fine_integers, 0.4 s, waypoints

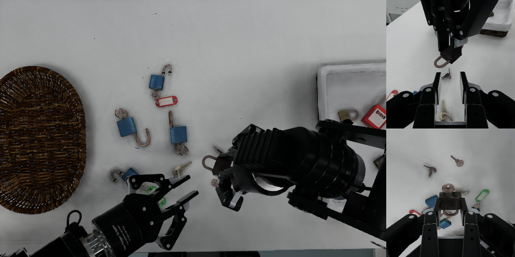R 312 -35 123, 0 34 -94, -93 35 12, 31. L 274 28 132, 47 -74 -47, -88 -46 -16, 27. Camera 311 5 703, 12 2 -99, 1 -100 -2
31178,-3536,12290,-16339,24188,4164,3090,27428,2831,13182,19844,-13327,13091,2749

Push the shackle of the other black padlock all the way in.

31336,-3715,12257,-3828,30255,5271,0,27562,1894,15435,20546,-13950,12192,4681
